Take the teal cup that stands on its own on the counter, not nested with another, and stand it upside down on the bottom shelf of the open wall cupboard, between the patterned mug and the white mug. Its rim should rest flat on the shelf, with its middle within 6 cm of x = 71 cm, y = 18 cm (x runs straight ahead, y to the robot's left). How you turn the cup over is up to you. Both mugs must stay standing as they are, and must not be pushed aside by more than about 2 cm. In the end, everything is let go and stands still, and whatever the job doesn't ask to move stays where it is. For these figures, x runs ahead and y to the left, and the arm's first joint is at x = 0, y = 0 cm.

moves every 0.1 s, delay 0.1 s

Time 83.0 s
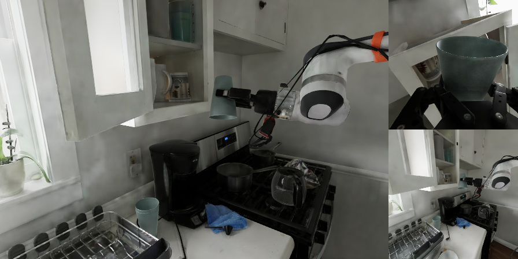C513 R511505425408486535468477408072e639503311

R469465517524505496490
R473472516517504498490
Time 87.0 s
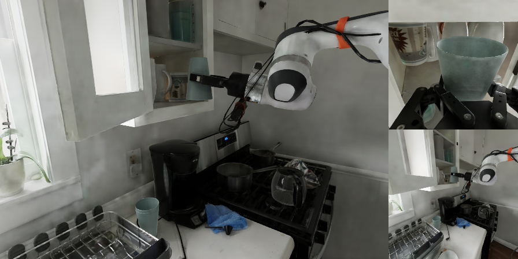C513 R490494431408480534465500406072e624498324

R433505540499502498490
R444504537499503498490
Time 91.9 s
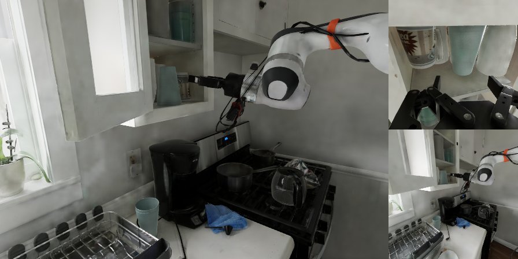C513 R496494434410481539461500408088e626498323

R504504490500497499500
R498504494500497499500
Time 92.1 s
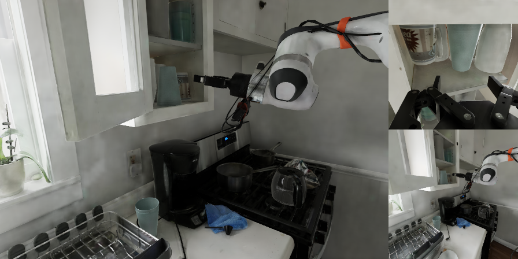C513 R498494432410481539460500408088e627499320

R495503496500497499500
R494502497500497500500
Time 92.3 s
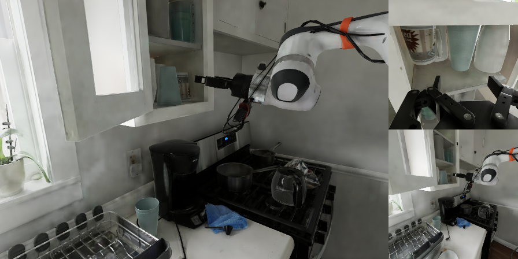C513 R498495432410482539461500408088e627499320

R494501497500497500500
R495501499
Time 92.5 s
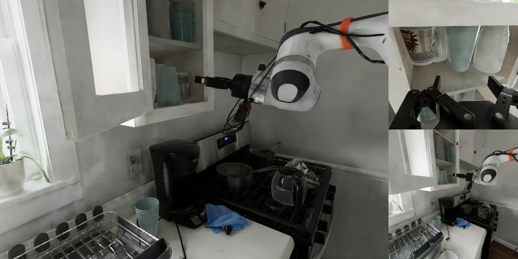C513 R498495431409481538462500408088e627499320

R496501500
R497500501
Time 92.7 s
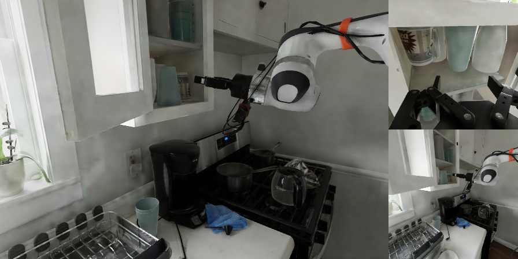C513 R497495431409481537463500407088e627499320

R498500502
R498500502
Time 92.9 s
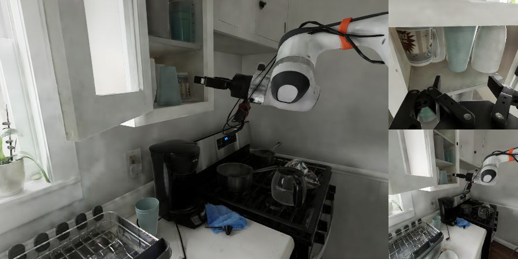C513 R497495431409482536463500407088e627499320

R498500502
R499499502
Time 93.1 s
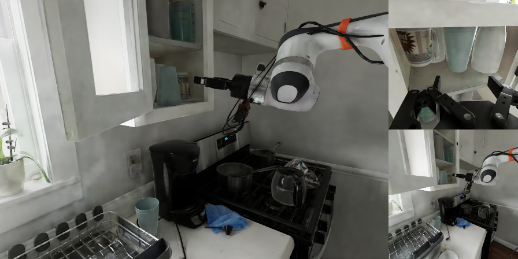C513 R497495431409482536463500407088e627499320

R499498502
R499498501
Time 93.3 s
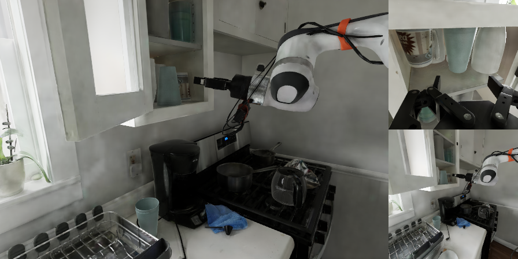C513 R497495431409482536463500407088e627499320

R499498501
R499498501
R499498501
R500498501
hold
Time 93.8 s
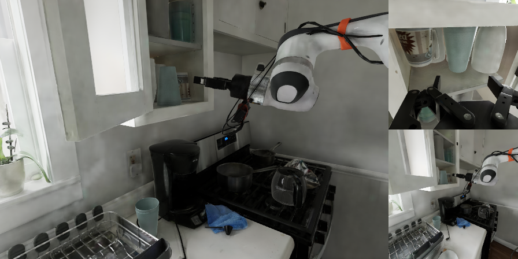C513 R497495431409482536463500407088e627499320

hold
hold
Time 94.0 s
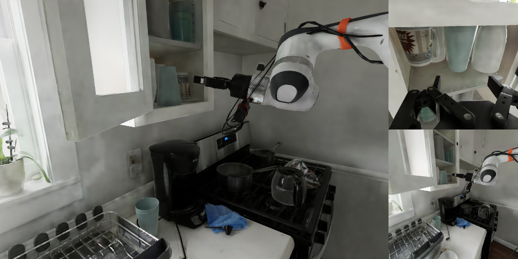C513 R497495431409481536463500407088e627499320

hold
hold
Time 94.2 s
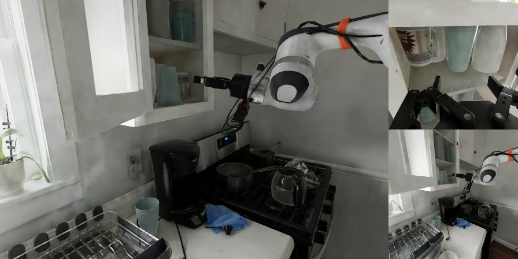C513 R497495431409481536463500407088e627499320

hold
hold
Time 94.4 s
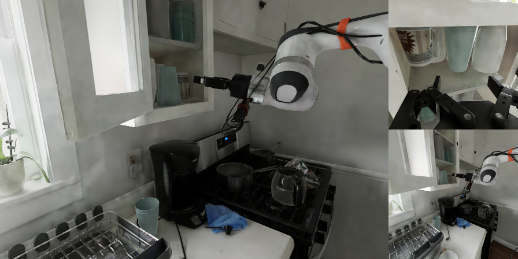C513 R497495431409481536463500407088e627499320

hold
hold
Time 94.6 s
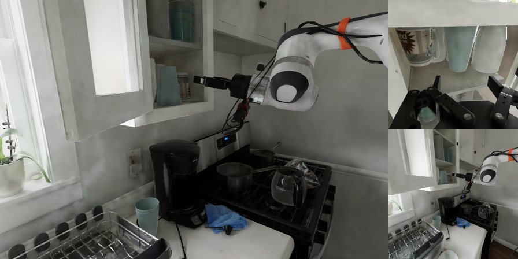C513 R497495431409481536463500407088e627499320

hold
hold
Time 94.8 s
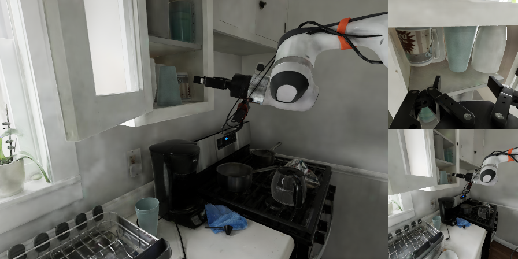C513 R497495431409481536463500407088e627499320

hold
hold
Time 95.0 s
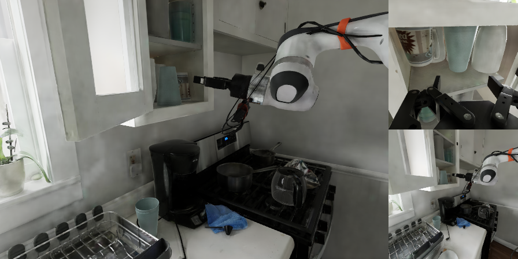C513 R497495431409481536463500407088e627499320

done
